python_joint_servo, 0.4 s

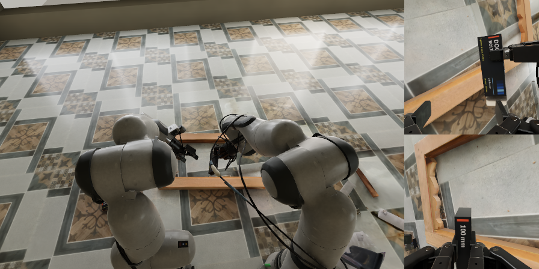R joints 45 15 -24 -132 72 139 -33, 494 46 137, 6 60 -80, -6 -79 -61, 18. L joints 7 6 2 -135 -44 118 52, 453 169 170, -10 -63 -77, -21 -74 64, 89. Camera -127 70 1091, 63 4 -77, 4 -100 -2
right.servo_j([0.785, 0.259, -0.423, -2.298, 1.259, 2.431, -0.584])
right.gripper.move(0.018)
left.servo_j([0.114, 0.098, 0.036, -2.363, -0.763, 2.064, 0.900])
left.gripper.move(0.089)

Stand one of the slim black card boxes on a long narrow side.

right.servo_j([0.883, -0.136, -0.357, -2.786, 0.451, 2.762, 0.109])
right.gripper.move(0.008)
left.servo_j([0.237, 0.013, 0.163, -2.450, -0.406, 2.071, 1.201])
